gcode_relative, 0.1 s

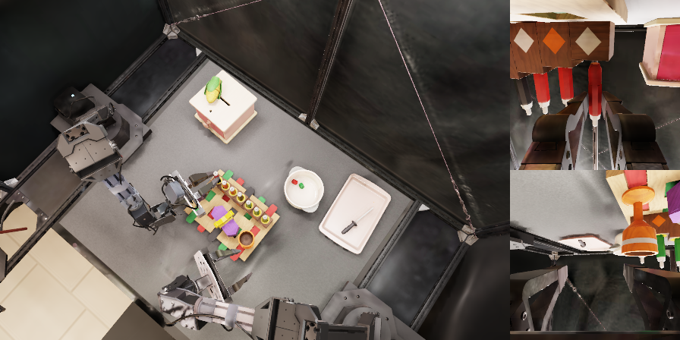R -55 -118 121, 78 -37 -51, 41 91 -2, 59. L 86 102 88, 96 -29 -1, 29 96 0, 13. Camera -63 -174 1107, 22 18 -96, 61 -79 -1

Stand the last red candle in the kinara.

T1 G91 G1 X0.0 Y0.0 Z0.0 A0.0 B0.0 C0.0 S60.3
T2 G91 G1 X0.4 Y0.0 Z0.5 A0.0 B0.0 C0.0 S0.0
